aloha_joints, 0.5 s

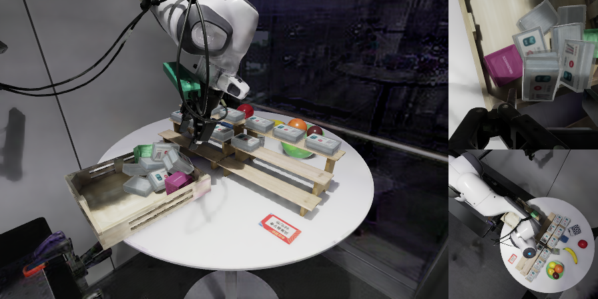R joints 0 18 -6 -108 20 106 0, 539 18 152, -28 33 -90, 28 93 25, 69. Camera 200 -490 453, 60 64 -49, 73 -69 -1
[-0.003, 0.307, -0.110, -1.890, 0.345, 1.851, 0.004, 0.83]

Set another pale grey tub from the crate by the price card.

[0.011, 0.347, -0.086, -1.976, 0.368, 1.990, -0.011, 0.83]
